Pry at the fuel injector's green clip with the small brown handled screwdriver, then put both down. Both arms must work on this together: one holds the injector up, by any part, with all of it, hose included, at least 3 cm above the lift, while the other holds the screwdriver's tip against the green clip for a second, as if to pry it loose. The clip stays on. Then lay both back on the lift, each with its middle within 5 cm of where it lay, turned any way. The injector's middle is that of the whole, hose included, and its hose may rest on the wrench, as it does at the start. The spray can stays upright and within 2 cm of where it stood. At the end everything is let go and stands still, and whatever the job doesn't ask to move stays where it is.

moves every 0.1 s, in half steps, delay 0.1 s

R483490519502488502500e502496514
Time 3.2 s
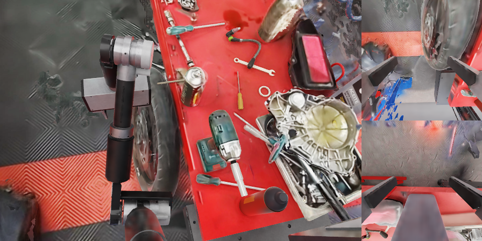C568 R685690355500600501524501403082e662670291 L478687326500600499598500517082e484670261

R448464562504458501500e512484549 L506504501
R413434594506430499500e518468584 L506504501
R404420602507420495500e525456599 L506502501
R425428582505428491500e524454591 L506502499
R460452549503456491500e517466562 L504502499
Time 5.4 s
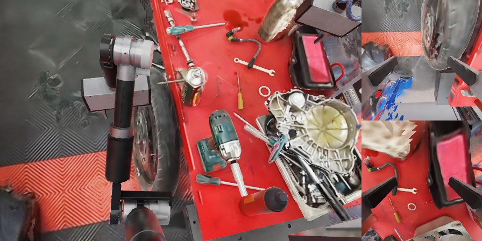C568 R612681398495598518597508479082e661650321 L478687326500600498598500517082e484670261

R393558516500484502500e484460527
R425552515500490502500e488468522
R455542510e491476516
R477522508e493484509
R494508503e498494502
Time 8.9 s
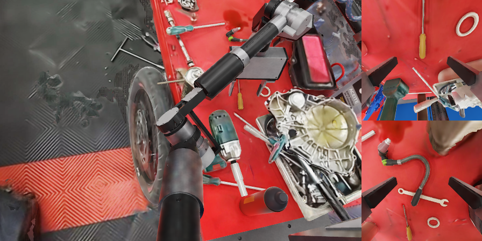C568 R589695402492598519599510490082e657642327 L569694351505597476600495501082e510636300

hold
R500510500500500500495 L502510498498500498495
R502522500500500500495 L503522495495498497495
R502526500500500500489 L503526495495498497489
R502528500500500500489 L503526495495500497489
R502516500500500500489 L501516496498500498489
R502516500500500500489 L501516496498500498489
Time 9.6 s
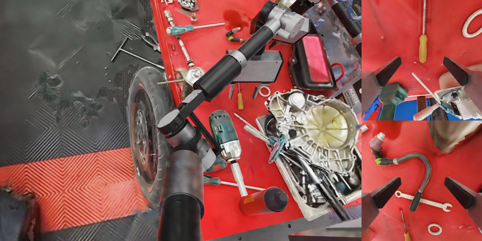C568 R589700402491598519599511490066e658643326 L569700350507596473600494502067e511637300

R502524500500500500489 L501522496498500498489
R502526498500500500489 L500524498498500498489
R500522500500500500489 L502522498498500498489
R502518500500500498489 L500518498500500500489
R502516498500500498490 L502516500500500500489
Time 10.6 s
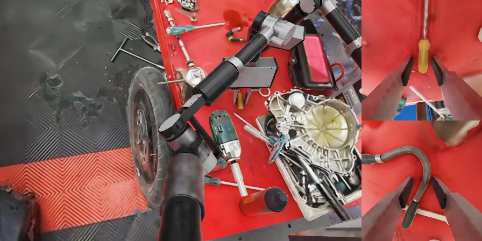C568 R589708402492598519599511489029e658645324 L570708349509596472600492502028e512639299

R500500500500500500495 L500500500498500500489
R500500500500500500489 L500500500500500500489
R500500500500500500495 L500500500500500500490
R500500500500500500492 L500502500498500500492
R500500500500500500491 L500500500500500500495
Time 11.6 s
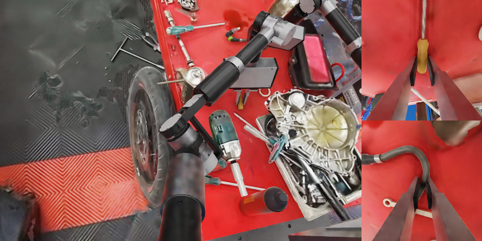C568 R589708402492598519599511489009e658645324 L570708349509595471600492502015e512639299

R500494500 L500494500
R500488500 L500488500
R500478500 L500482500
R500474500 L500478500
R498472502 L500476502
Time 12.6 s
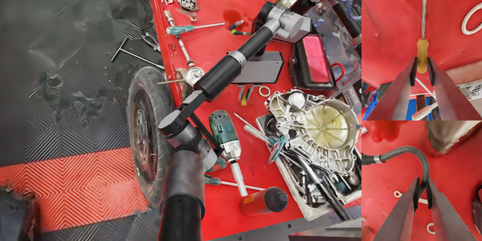C568 R590698402492598519599510489009e657643325 L570699349508596472600492502015e511637300

R498470502 L500476502
R498472502 L500476500
R500478502 L502482500
R500488500 L502492502
Le493492505
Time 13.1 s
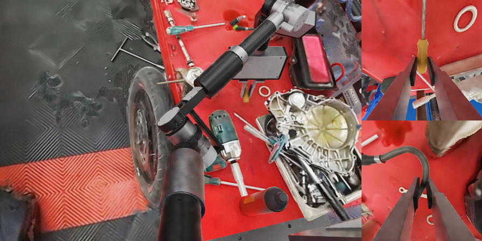C568 R590692402492598519599510490009e656641326 L570694349508596472600492502015e511635301

Le492494503
hold
hold
hold
R497494496504488499500e503508495
R491476485514466498500e511528484
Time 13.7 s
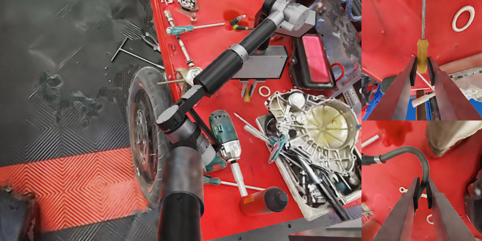C568 R589691402492598520599510492009e657642326 L571693349509596472600491502015e510634301

R489466473522452496500e516544473
R492472475520462497500e514536475
R498492488508486497500e507514491
hold
hold
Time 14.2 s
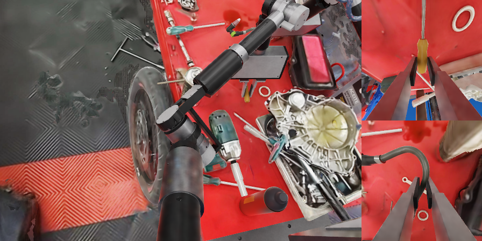C568 R587685397487595529598507520009e659648322 L571693349509596472600491502015e510634301

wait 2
L498500502e498502498
L493502507501506494500e493504497
L488504514504512487500e487510494
L481506521507516485500e482514491
L476510526509520482500e480516489
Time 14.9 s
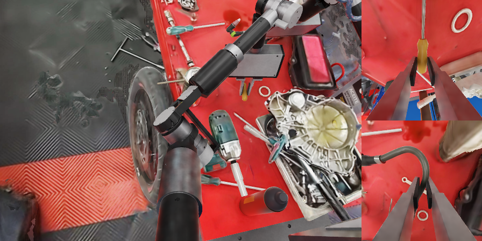C568 R587685397487595529598507520009e659648322 L569694352513595473599485495015e508635300

L471512531511524480500e478518488
L464510537515526479500e475520486
L458512538517526479500e473522484
L453514536517526481500e473522482
L450512537519524482500e475520482
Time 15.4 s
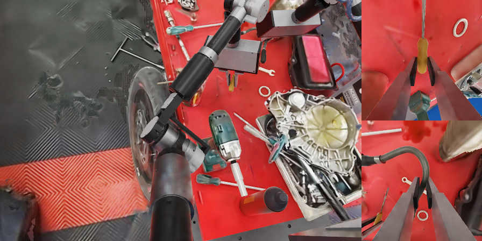C568 R587685397487595529598507520009e659648322 L560697361526595481589469468015e502641297

L449510535520524484500e475520482
L449512531518522487500e477518484
L454510528516518489500e479516485
L459508521515514493500e482514487
L468508516511510496500e486512488
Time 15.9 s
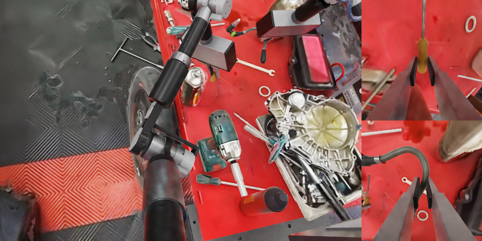C568 R587685397487595529598507520009e659648322 L547699370535593491576466444015e496645293

L481506509506506497500e493506495
L492502503e498502498
hold
hold
hold
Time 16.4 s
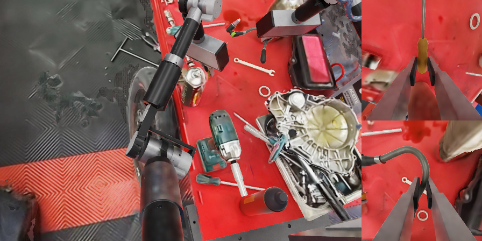C568 R587685397487595529598507520009e659648322 L544700371537593494573468440015e494646292

hold
L500496502
L503494504
L503494508
L503494508
L503496504
Le492496501
Le490496502
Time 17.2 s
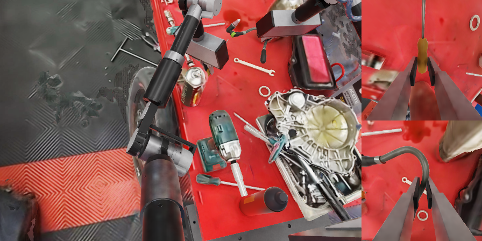C568 R587685397487595529598507520009e659648322 L544699373536593494573468440015e494645293

hold
hold
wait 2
L503498504
L503498506
L503498506
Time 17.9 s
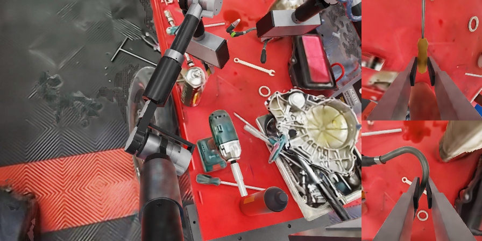C568 R587685397487595529598507520008e659648322 L544699373536593494573468440015e494644293

L505498503
L505498503
L503498504
Le487490504
L503498504e487490504
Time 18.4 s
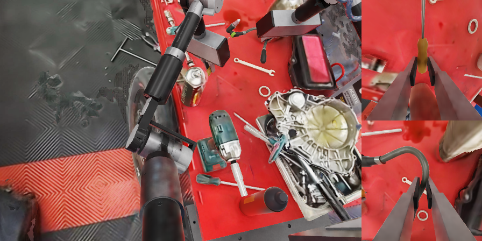C568 R587685397487595529598507520008e659648322 L545698374537593494573467440015e494643294

L501498504
L503498504
L503498504
L503498504
L501498504
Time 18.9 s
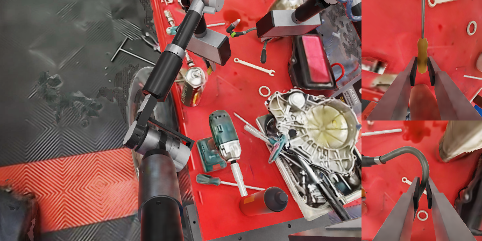C568 R587685397487595529598507520008e659648322 L545698375536593494573467440015e493641295

L503498504
L503496504e491490506
L503496504e489488506
hold
hold
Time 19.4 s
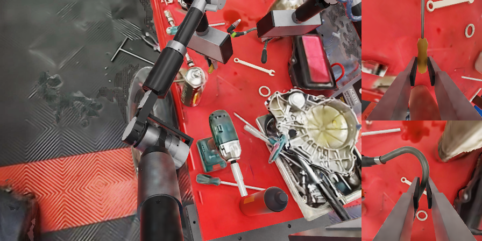C568 R588685397488595529598506520008e659648322 L546697376536593494573468440015e493639296

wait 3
L497502496
L497504492
L496506490
L496506490
L497504494
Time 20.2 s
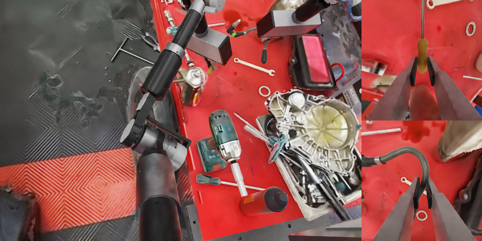C568 R588685397488595529598506520008e659648322 L546698375536593494573468440015e492640296

L497502496
L499502494
L501504494
L501504494
L499502494
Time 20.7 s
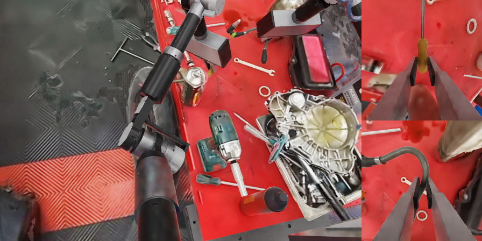C568 R588685397488595529598506520008e659648322 L545698373537593494573468440015e491642294

L499502494e487500498
Le488498500
L500502500
L504500499
L504500497
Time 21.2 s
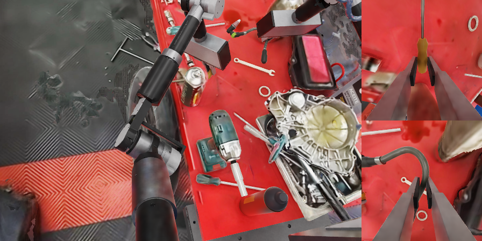C568 R588685397488595529598506520008e659648322 L545699372536593494573468440015e489642294

L504500499
L505498503
L503498504
L503498504
L503498504
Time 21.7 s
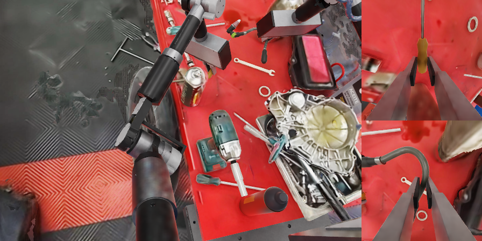C568 R588685397488595529598506520008e659648322 L545699372536593494573468440015e489642294

L503498504
L503498504
hold
hold
hold
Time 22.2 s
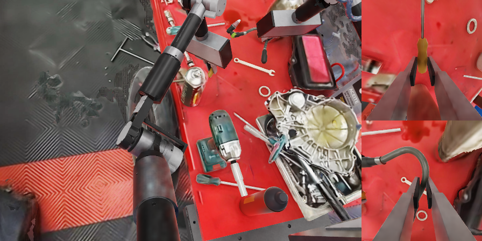C568 R588685397488595529598506520008e659648322 L546699373536593494573468440015e490641295

hold
L502500500
L504498501
L504498501
L506498501
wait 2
L501498504
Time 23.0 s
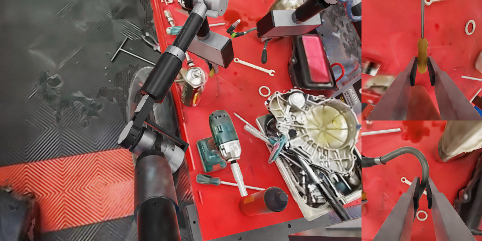C568 R588685397488595529598506520008e659648322 L547698373536593494573468440015e491641295

L503498504
L503498504
L503498504
L503498504
L503498504e493490505
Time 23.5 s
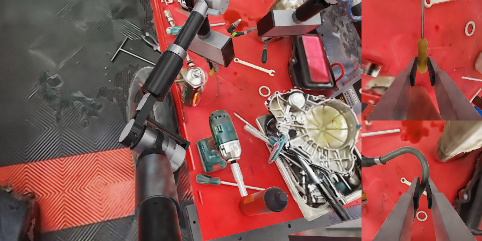C568 R588685397488595529598506519008e659648322 L547698374536593494573468440015e491640296

L503496504e493488505
L498498502
hold
hold
hold
hold
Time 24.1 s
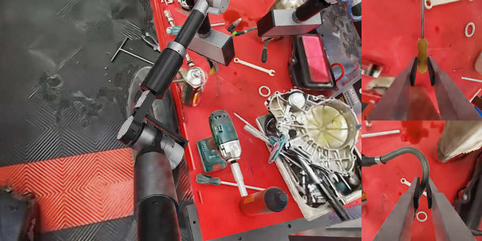C568 R588685398488595529598506519008e659648322 L548698375536593494574468440015e490639296

hold
hold
hold
hold
hold
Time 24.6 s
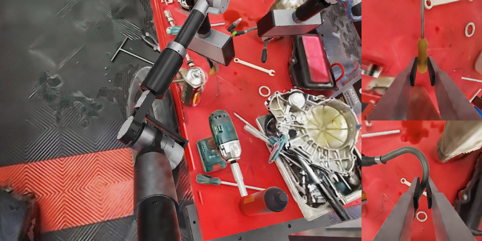C568 R588685398488595529598506519008e659648322 L548698375536593494574468440015e490639297

hold
hold
hold
hold
hold
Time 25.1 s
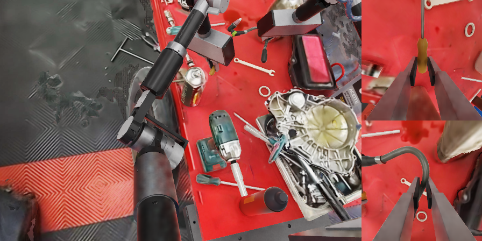C568 R588685398488595529598506519008e659648322 L548698375536593494574468440015e491639297

L506504489497500509500e513500504
L515508469490498522500e538498508
L518506464488498524500e542496509
L513500484496500511500e521498505
L506500497
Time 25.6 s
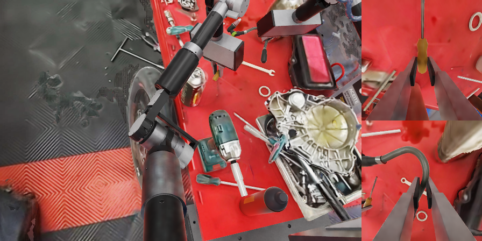C568 R588685398488595529598506520008e659648322 L551698370524596489577474442015e496638298

hold
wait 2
L504500497498496500500e502498502
L512498490494490503500e507498503
L523496480491484506500e515496504
L532494472487478508500e519494505
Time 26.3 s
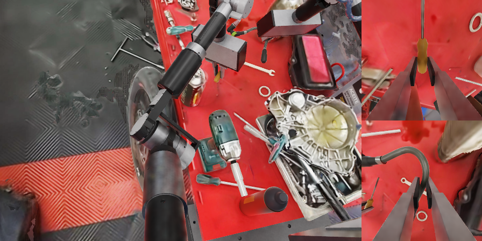C568 R588685398488595529598506520008e659648322 L553698367522597487582474450015e498638298

L539492465484472511500e524492508
L544490462482470513500e528490507
L544490460484468515500e528490507
L542488458485466517500e525492506
L536488459485470517500e527492505
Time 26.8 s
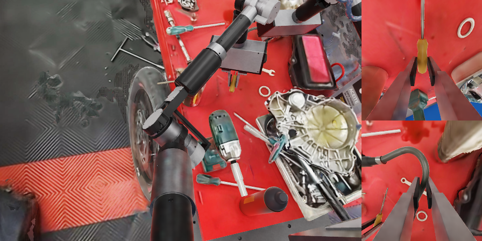C568 R588685398488595529598506520008e659648322 L563696358516596478595479478015e504636300

L535488466489474516500e525492506
L527492471493476515500e519494505
L518492477494482511500e514496502
L510496486497490507500e508498501
L505498495e502498502
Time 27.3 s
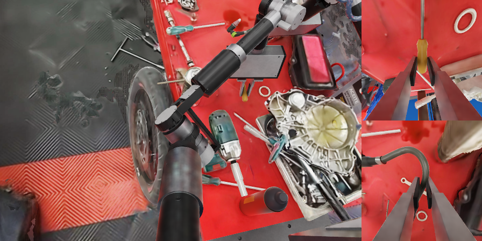C568 R588685398488595529598506520008e659648322 L570694350509596472600491501015e510634301

hold
hold
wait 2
R500504502498506502500e498496502
R504512510490522504500e493486507
R507522515485536505500e486474515
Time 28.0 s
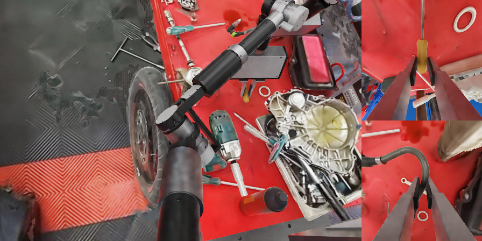C568 R588686398488595527599508515008e659648322 L570693349508596472600492502015e510634301

R507526515485544505500e485470517
R506522513486540502500e486472515
R505512507492524501500e490480510
R502504502496508501500e496492503
hold
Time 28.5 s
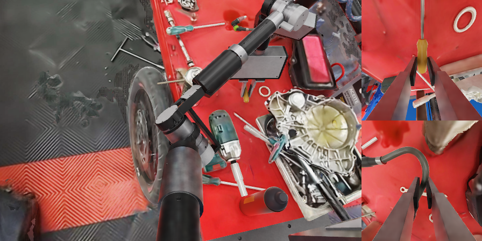C568 R590691401493598520598510484008e656642325 L570693349508596472600492502015e510634301

hold
hold
hold
R500512500 L500510500
R500522500 L500522500
R500524500 L500522500
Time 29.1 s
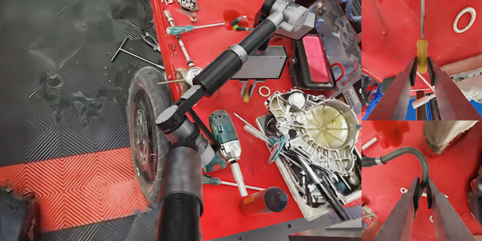C568 R590692401493598519598511483008e656642325 L570694350509596472600492502015e510634301

R500526500 L498522500
R500528500 L498522500
R500526500 L498522498
R500526498 L500522498
R500528498 L500524500
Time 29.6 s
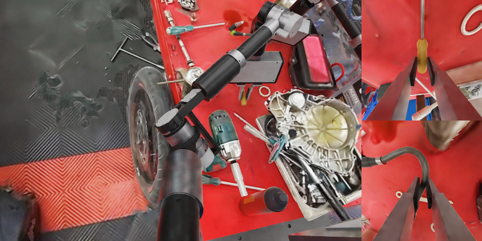C568 R589699401493598519598511483008e656644324 L570700349509596472600492502015e510636300

R502522498 L500518500
R502520500 L498516498
R500522500 L500518500
R500520498 L500518500
R500516498 L500514498
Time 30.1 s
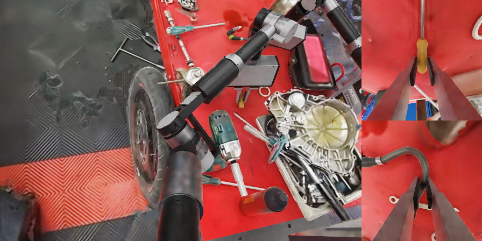C568 R589705401493598519598511483008e656645323 L570705350508596472600492502015e511637299

R502512500 L500508498
R500508500 L500506500
R500504500500500500530 L500504500498500500521
R500500500500500500530 L500502500498500500521
R500500500500500500509 L500500500500500500506
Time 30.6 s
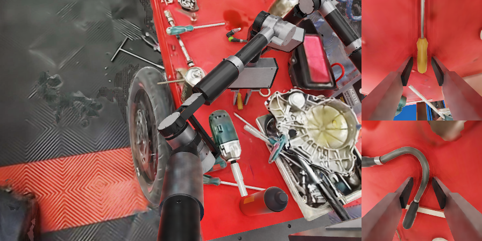C568 R589708401493598519598511483033e656646323 L570708349508595471600492502033e511638299

hold
hold
hold
R500488500 L500488500
R500476500 L500476500
R500472500 L500472502
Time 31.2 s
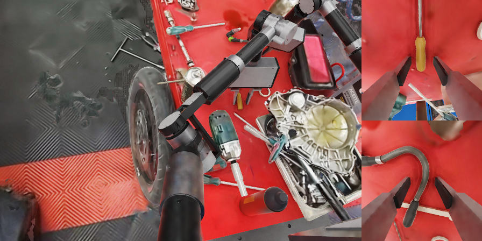C568 R589707401493598519598511483038e656645323 L570706349508596471600492502036e511637299

R500472500 L500472502
R498472502 L500474500
R498472502 L500472500
R500484500 L500484502
R500484500 L500484502
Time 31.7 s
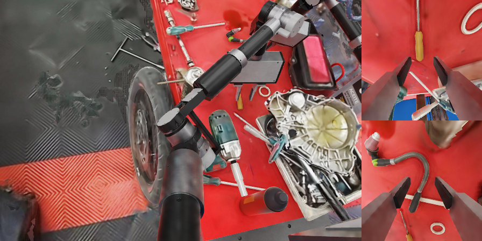C568 R589699401493598519598510484038e656644324 L570699349508596472600492502036e511635301

R500476500 L500476500
R498472502 L500472500
R498472502 L500472500
R500480500 L500480502
R500492500 L500492502
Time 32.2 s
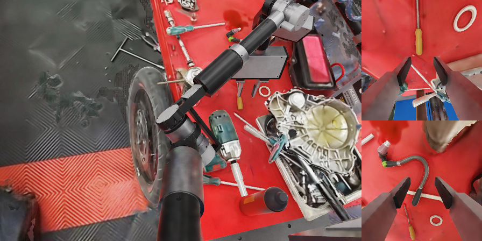C568 R589694401493598519598510484038e656642325 L570693349508596472600492502036e510634301

hold
hold
hold
hold
hold
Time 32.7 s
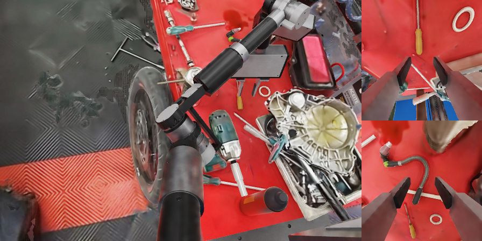C568 R589693401493598519598510484038e656642325 L570692349508596472600492502036e510633302

hold
hold
hold
hold
hold
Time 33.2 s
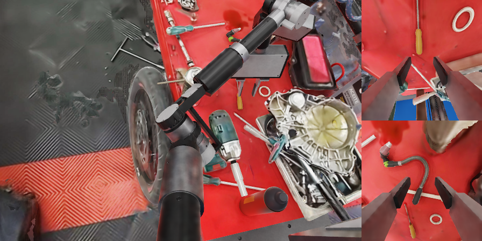C568 R589693401493598519598510484038e656642325 L570692349508596472600492502036e510633302

hold
hold
hold
